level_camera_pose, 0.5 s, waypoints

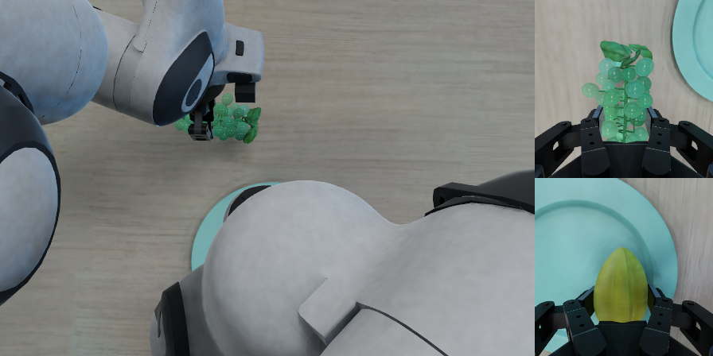R -2 885 183, 0 100 0, -2 0 -100, 52. L -91 835 433, 1 100 1, -3 1 -100, 44. Camera 930, 0 93 37, 100 0 0
R499721296500600500498500400052 L477709358501600501497501400044

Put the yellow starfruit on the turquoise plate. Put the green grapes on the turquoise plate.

R499721296500600500498500400080 L477709358501600501497501400004
